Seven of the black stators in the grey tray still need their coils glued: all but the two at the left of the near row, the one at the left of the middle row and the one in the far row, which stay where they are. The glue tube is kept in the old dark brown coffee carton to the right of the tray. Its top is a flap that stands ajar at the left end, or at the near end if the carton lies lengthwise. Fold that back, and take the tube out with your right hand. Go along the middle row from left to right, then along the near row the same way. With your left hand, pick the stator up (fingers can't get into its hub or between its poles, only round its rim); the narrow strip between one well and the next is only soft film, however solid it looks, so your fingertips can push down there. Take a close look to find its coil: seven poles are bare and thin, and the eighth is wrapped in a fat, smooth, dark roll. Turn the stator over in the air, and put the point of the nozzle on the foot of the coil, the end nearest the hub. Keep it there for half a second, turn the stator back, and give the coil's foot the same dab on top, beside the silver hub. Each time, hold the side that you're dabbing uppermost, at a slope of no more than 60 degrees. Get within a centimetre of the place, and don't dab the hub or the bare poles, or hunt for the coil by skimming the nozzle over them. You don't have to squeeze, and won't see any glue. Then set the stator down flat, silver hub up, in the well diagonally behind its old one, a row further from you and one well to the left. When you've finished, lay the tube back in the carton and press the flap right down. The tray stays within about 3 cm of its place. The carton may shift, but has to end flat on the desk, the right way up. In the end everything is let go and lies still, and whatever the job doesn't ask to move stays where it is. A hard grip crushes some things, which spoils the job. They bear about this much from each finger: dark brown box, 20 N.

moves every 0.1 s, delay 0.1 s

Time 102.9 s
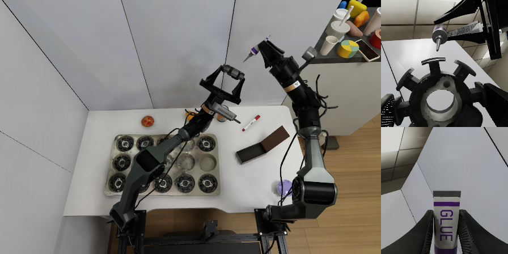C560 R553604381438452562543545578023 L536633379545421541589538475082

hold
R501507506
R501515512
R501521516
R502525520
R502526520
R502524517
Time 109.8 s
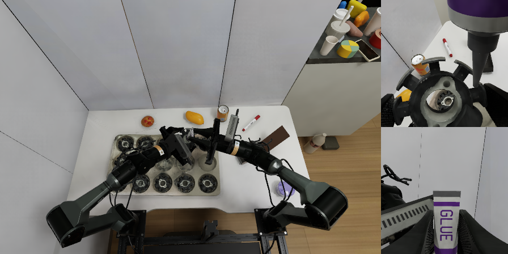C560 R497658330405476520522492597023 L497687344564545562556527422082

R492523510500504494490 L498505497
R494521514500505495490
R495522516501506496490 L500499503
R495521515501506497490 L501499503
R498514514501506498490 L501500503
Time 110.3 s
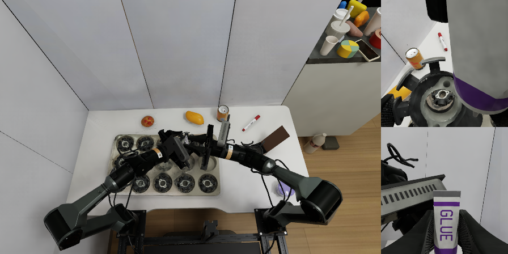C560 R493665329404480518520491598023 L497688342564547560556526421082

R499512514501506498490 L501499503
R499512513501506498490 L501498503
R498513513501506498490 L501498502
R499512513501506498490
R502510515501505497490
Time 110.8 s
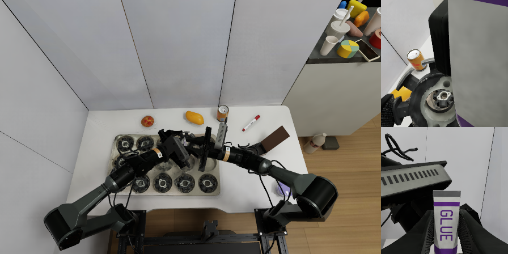C560 R492668329404479519521492597023 L497688343564546562556527422082

R504510517501505497490
R506511517501505497490
R505511516501505497490
R504510514501505497490
R503508513502504497490
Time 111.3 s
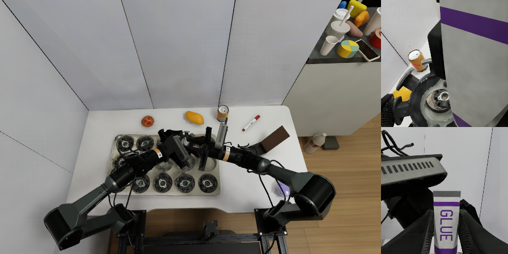C560 R492670331404479519521493597023 L497688343564545562556527422082

R503507513502505496490
R503507513502505496490
R502507513501505496490
R502506511501504497490
R501505508501503497490
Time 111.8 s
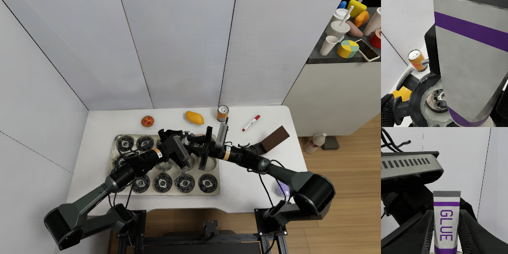C560 R493671332404480521523491597023 L497688343564546562556527422082

R500503506501502498490
R500502505
R501502505
R501502504
R501502504
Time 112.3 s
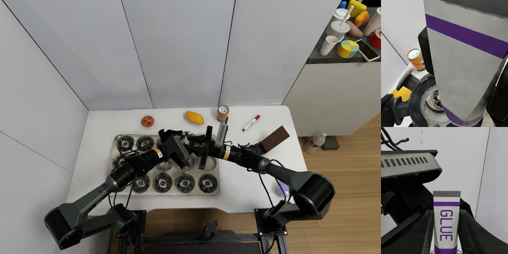C560 R493670333404480521523490597023 L497688343564546562556527422082

R501502504
R501502503
R501502503
R500502502
R501502502
R501501502
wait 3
R502486501
R504471501499500501490
R504474500
R508468499 L502506505496498501490
R512462499499497502490 L504513510491496502490
R515454499499497502490 L507518514487494502490
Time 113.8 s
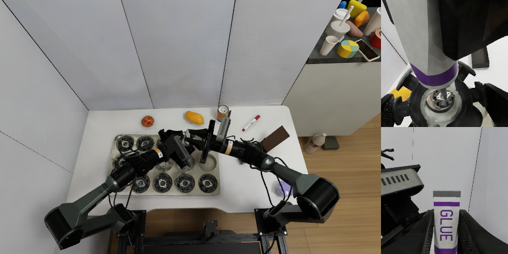C560 R496664339405483527529489595023 L497689344563548561558523422082

R508462492499495503490 L505514512490495502490
R508464494498495505490 L504517514489494502490
R511464500496497507490 L504521518488492503490
R511464501496498507490 L503521519488492503490
R512464504495498508490 L502526521485490504490
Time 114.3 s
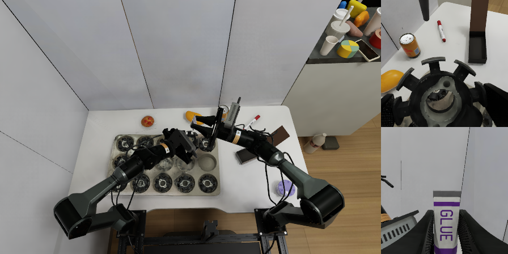C560 R502652346407482532533493594023 L500696349557559557564512424082

R512465507494499509490 L502530523483488504490
R514465510493499510490 L501534526482486505490
R514466511493499511490 L499537526482485505490
R515468512493499511490 L496538525482484506490
R515469512492499511490 L495538525483483506490
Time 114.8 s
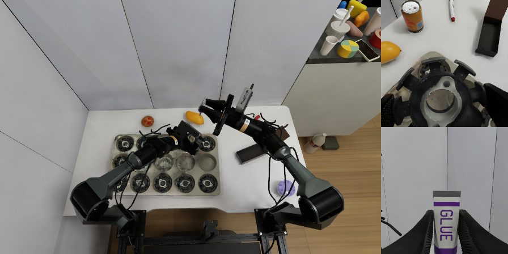C560 R511641358412475542542504591023 L501711359543576549578497438082

R516468511493499511490 L493539524483482506490
R516467510493498512490 L491539524484481507490
R517467509494498512490 L489540523485481507490
R518468508494498512490 L487540522486480507490
R519467507494498512490 L485540521487480508490
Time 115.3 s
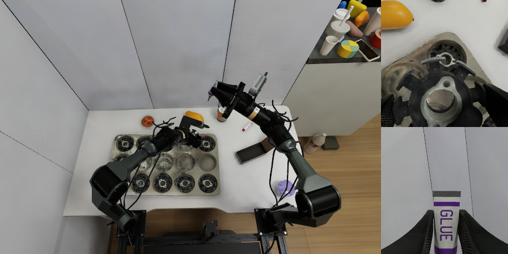C560 R521632367418470550547516587023 L499725367527587542591492458082

R519467506494498513490 L484540520487480508490
R520467505494497513490 L482540519488480509490
R520467504495497513490 L480540518489479509490
R521467503496497513490 L480541515490480509490
R521467502496497512490 L480541514491482508490
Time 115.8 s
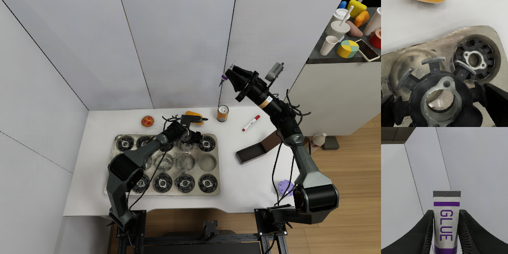C560 R535621376427463558550529581023 L494742375507595532599497488082

R521467501496497512490 L482542510493486507490
R521468500496496513490 L485543507495490506490
R521469498497496512490 L488543504497494505490
R521469498498496512490 L492542504499497503490
R522468496498495513490 L492538502
